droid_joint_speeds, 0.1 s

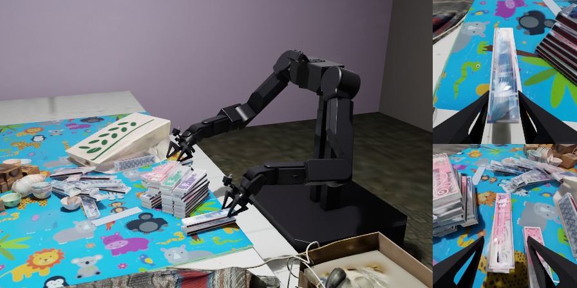R joints -36 23 41 -71 -38 -5 35, 613 -158 93, 76 28 -58, 36 -93 1, 76. L joints 20 -29 -24 82 33 21 -45, 535 320 50, 71 7 -70, 8 -100 -2, 48. Camera 1076 1686 853, -32 -88 -34, -94 34 0

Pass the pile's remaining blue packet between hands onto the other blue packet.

[0.02, -0.01, -0.02, 0.02, 0.02, 0.02, 0.00, 0.23, 0.00, 0.03, 0.02, 0.00, -0.01, -0.01, -0.01, 0.65]
